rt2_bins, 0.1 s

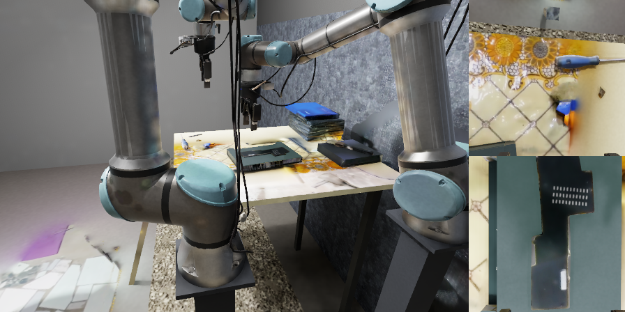R 495 86 152, 0 0 -100, -99 -13 0, 75. L 593 240 308, 20 0 -98, 98 3 20, 72. Camera -443 336 462, 89 -18 -41, -20 -98 0

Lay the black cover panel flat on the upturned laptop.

0 128 128 128 128 128 128 37 128 128 128 128 128 128 43
